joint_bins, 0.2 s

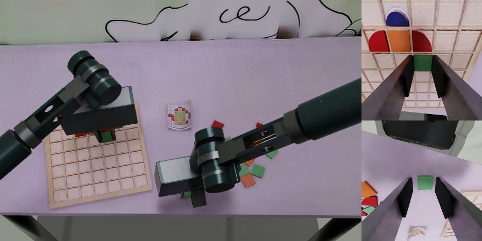R joints -158 -111 145 -90 -67 -45 87, 373 -1 22, 4 9 -100, -19 98 8, 33. L joints -122 -92 141 -78 -24 100 -59, 511 180 21, 0 0 -100, 15 -99 1, 24. Camera 61 30 953, 46 -2 -89, -4 -100 0

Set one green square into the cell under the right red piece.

128 142 129 127 135 116 89 105 128 128 128 128 128 128 128 55
